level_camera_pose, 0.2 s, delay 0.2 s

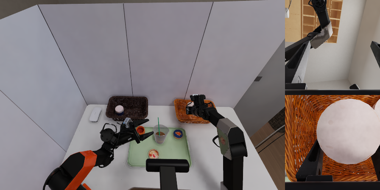R 322 743 587, 3 73 69, 100 0 -5, 60. L 18 559 341, 94 -22 28, -26 -95 14, 89. Camera 858, -2 71 70, 100 2 0
R580686397503573569600500495060 L504640335594478528474405514089

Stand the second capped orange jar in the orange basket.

R582696404504573568600500494049 L504640335594478528474405514090
